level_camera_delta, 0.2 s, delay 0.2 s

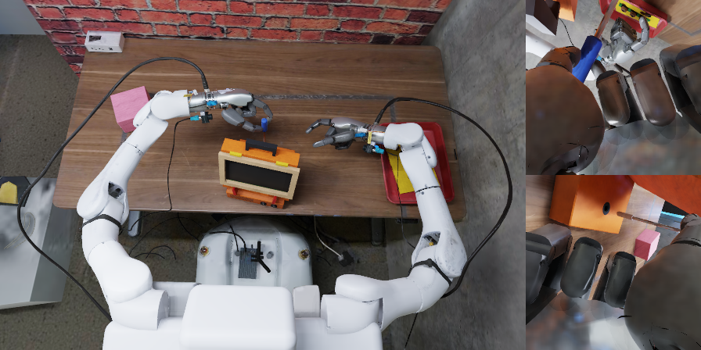R 174 1084 479, -90 25 -36, 12 -65 -75, 82, tips -31 -110 250, -30 -208 251, -3 -137 150, 18 -140 143, 34 -152 127. L 13 984 483, 67 46 -57, 65 0 76, 14, tips -42 154 234, -42 176 235, -19 146 142, 0 150 132, 19 159 122. Camera 1306, 1 95 32, 100 -1 0

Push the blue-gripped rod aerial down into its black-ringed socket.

R500500500500500500503t500500500i500501500 L503513500499500499486i500500500
